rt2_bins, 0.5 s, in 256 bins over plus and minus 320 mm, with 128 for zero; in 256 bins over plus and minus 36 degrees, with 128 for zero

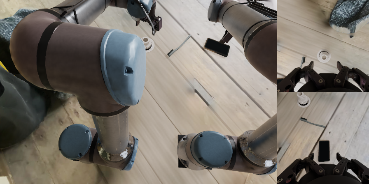R 541 -370 102, 4 9 -99, 92 -40 0, 87. L 540 9 134, -1 0 -100, 51 86 0, 87. Camera -43 -3 859, 34 4 -94, 6 -100 -2

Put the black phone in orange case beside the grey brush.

1 128 128 128 128 128 128 0 128 128 128 128 128 128 0
